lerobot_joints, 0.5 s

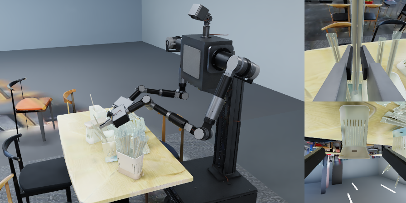R joints 94 -95 -86 -100 23 49 147, 548 -212 120, 81 30 -50, -35 94 -1, 82. L joints -113 -88 148 -93 27 65 -59, 680 97 207, 86 -16 -48, -17 -99 3, 9. Camera 967 1666 927, -33 -88 -34, -94 35 0
{"right_j1.pos": 93.6, "right_j2.pos": -95.3, "right_j3.pos": -86.5, "right_j4.pos": -99.6, "right_j5.pos": 23.2, "right_j6.pos": 49.1, "right_j7.pos": 146.6, "right_grip.pos": 100, "left_j1.pos": -113.3, "left_j2.pos": -87.8, "left_j3.pos": 148.4, "left_j4.pos": -93.3, "left_j5.pos": 27.4, "left_j6.pos": 65.2, "left_j7.pos": -58.6, "left_grip.pos": 11}

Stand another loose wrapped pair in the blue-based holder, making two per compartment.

{"right_j1.pos": 93.6, "right_j2.pos": -95.3, "right_j3.pos": -86.5, "right_j4.pos": -99.6, "right_j5.pos": 23.2, "right_j6.pos": 49.1, "right_j7.pos": 146.6, "right_grip.pos": 100, "left_j1.pos": -109.1, "left_j2.pos": -87.9, "left_j3.pos": 148.5, "left_j4.pos": -90.4, "left_j5.pos": 31.1, "left_j6.pos": 61.8, "left_j7.pos": -60.3, "left_grip.pos": 5}
